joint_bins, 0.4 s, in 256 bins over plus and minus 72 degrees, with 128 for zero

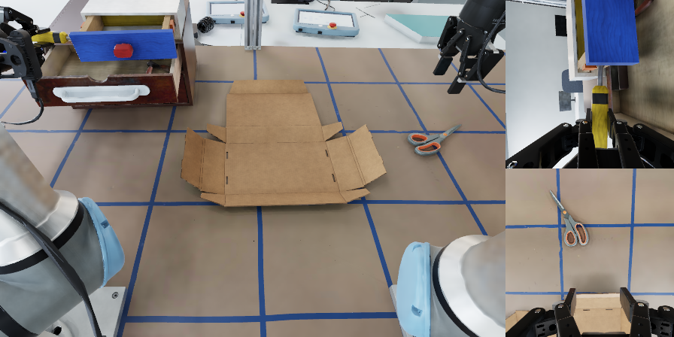R joints 73 -100 113 -104 -90 72, 437 -370 242, 0 0 -100, -100 -2 0, 60. L joints -45 -106 -139 39 37 110, 581 465 249, 95 -17 -27, -27 5 -96, 22. Camera -78 32 577, 65 -3 -76, -2 -100 2

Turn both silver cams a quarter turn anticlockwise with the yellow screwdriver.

128 128 128 128 128 128 176 127 133 128 117 130 131 1
